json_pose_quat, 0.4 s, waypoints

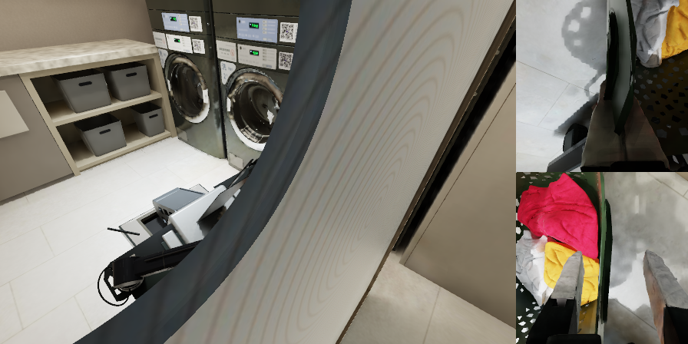R 266 218 326, 36 42 -84, 60 -79 -14, 45. L 83 446 333, 3 -7 -100, 61 -79 8, 3. Camera 537 -355 1182, -56 59 -59, 72 69 0
{"right": {"position": [0.266, 0.218, 0.326], "rotation": [0.153, -0.915, -0.285, -0.243], "gripper": 0.045}, "left": {"position": [0.083, 0.446, 0.333], "rotation": [0.040, 0.947, 0.320, 0.001], "gripper": 0.003}}

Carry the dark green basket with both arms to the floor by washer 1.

{"right": {"position": [0.265, 0.219, 0.326], "rotation": [0.155, -0.915, -0.285, -0.242], "gripper": 0.060}, "left": {"position": [0.086, 0.446, 0.333], "rotation": [0.045, 0.946, 0.320, 0.009], "gripper": 0.000}}
